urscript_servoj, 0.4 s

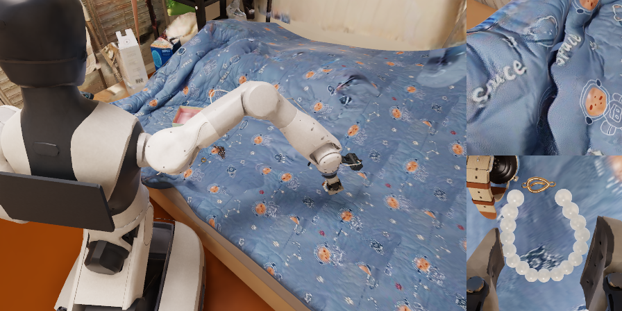R joints 32 -44 -150 -72 118 -17 25, 193 -798 109, 13 -38 -92, -95 -33 0, 55. L joints 113 -81 -89 -123 80 -2 -26, 451 242 189, 95 -13 -27, -13 -99 0, 126. Camera -482 -467 1012, 66 7 -75, 11 -99 0
servoj([0.5672, -0.7701, -2.6225, -1.2546, 2.0574, -0.2972, 0.4356]) # right
rq_move(144) # right
servoj([1.9772, -1.4105, -1.5538, -2.1478, 1.3910, -0.0421, -0.4610]) # left
rq_move(0) # left

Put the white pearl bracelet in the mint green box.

servoj([0.5834, -0.8124, -2.6388, -1.3064, 2.0568, -0.3021, 0.4189]) # right
rq_move(185) # right
